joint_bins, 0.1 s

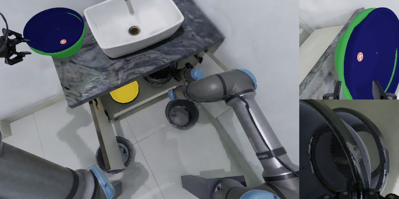R joints -80 -183 -64 13 108 69, 809 -224 -358, 51 37 -77, -63 -45 -64, 15. L joints -50 -112 -102 -35 53 -32, 690 498 176, 62 -26 -74, 67 -31 68, 47. Camera 155 4 752, 38 -4 -93, -9 -100 0

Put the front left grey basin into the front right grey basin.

128 126 131 125 128 129 1 128 128 128 128 128 128 139
